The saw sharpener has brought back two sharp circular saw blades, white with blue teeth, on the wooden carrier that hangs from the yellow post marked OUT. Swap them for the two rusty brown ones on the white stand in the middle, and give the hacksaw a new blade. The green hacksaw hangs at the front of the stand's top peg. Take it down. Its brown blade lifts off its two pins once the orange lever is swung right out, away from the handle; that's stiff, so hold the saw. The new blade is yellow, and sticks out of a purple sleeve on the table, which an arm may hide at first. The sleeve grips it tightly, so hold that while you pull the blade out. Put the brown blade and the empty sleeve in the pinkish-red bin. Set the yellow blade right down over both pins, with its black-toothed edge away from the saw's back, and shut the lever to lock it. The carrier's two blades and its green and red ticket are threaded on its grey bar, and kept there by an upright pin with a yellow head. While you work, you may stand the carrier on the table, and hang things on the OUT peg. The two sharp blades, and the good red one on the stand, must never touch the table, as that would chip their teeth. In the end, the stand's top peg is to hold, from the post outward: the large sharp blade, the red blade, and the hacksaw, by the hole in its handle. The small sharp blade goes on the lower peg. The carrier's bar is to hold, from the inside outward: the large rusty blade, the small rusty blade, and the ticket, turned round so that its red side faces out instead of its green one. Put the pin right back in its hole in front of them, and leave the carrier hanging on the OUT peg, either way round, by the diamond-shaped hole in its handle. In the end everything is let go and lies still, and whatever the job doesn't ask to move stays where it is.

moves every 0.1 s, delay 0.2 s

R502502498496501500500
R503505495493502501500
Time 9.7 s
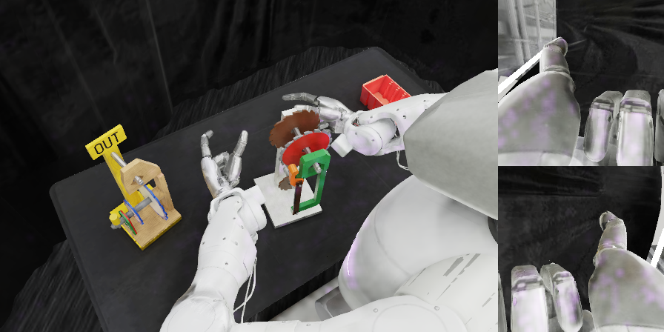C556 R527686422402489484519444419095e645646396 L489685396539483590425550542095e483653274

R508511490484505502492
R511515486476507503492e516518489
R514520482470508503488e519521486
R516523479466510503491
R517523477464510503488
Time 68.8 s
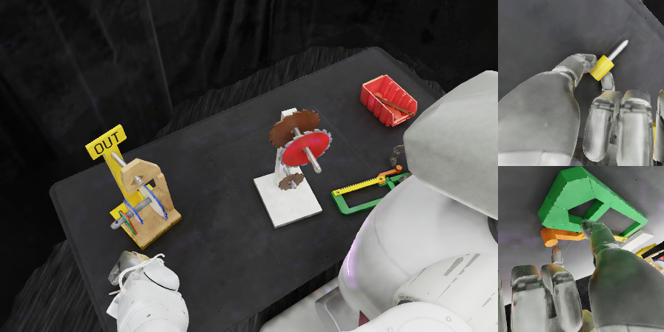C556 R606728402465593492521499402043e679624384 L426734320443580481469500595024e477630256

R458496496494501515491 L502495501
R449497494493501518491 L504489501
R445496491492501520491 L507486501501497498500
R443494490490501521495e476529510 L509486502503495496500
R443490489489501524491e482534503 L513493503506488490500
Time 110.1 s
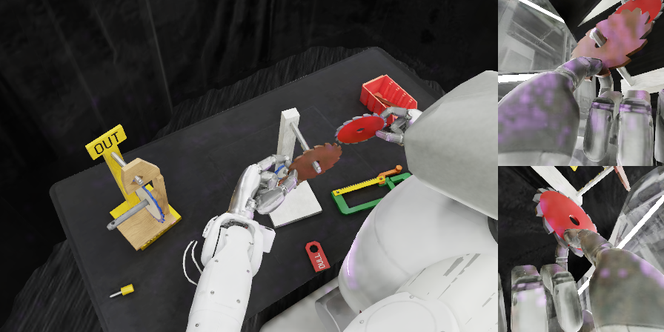C556 R576678399401506489512507401002e691649360 L523665359590501544456510589002e483646244

L508506487501503501500
L511516492501506503500
L514524497501509505500
L513534503499506508500
L509543507498502511500e504522511
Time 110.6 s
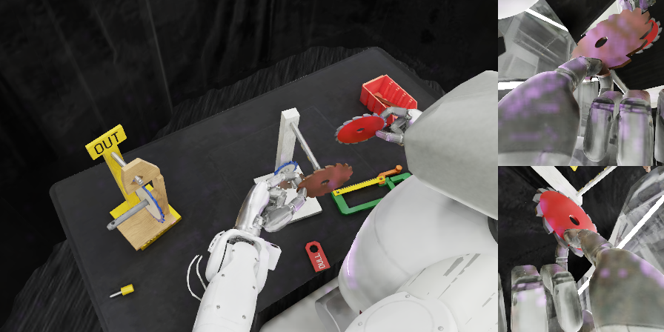C556 R576678399401506489512507401002e691649360 L529672352593504536464507593002e484646242

L499544514496498513500e505521512
L489544520495495513500
L484539524495495514500
L483535527494495514500
L485526525496495512500
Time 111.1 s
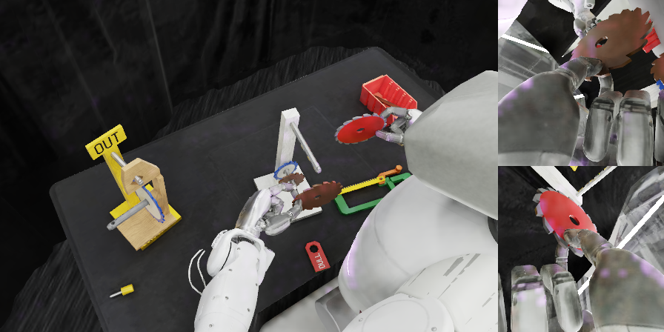C556 R576678399401506489512507401002e691649360 L526696361588530538459506591002e485654249

L489519521497497509500
L493512514498498506500
L497506509499499504500
L498503504
hold
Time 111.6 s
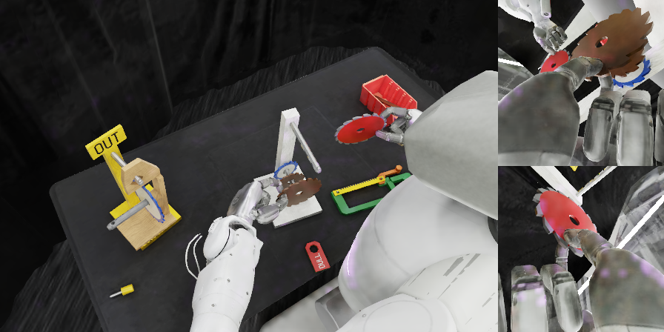C556 R576678399401506489512507401002e691649360 L521706370580545540453504588002e485658257

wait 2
L498500504499500499500
L497500507498500499500
L497499509
L497499509
L497499510
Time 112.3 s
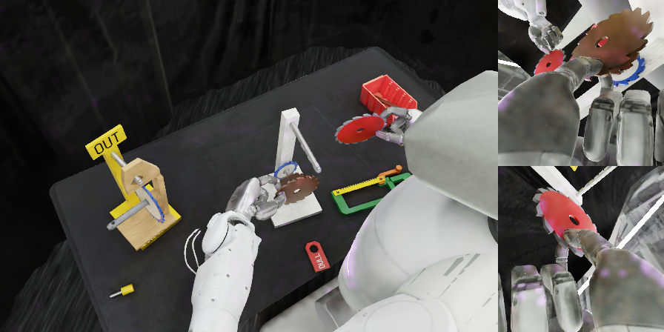C556 R576678399401506489512507401002e691649360 L520706373580545539453506588002e485659259

L497499510
L498501508
L498503505
L499501502
hold
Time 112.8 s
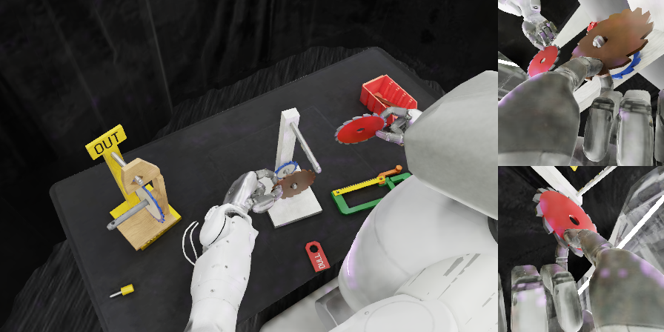C556 R576678399401506489512507401002e691649360 L518707377580545539453506588002e485660263

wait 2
L500500500500500500516
L500500500500500500516
L500500500500500500509
hold
L496498498
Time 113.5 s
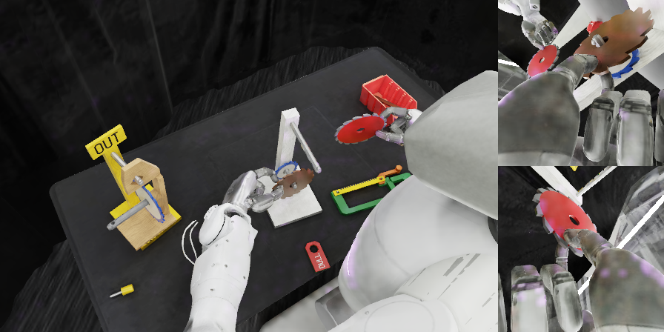C556 R576678399401506489512507401002e691649360 L518706377580545539453506588014e485660263

L491495496
L484492493499498497500
L481490491498497494500
L482492491496494485500
L483493492494490476500
